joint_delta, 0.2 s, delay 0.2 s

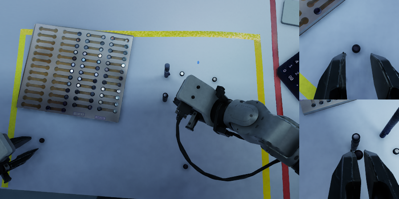R joints -47 -57 55 -17 55 32 11, 274 -43 69, 32 65 -69, 89 -45 -1, 9. L joints 26 74 -3 14 -40 -20 -48, 172 278 26, 45 -57 -69, -78 -63 1, 24. Camera 155 -1 689, 19 3 -98, 3 -100 -3

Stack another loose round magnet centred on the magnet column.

R484528504514501516491491 L472489479497515515514501
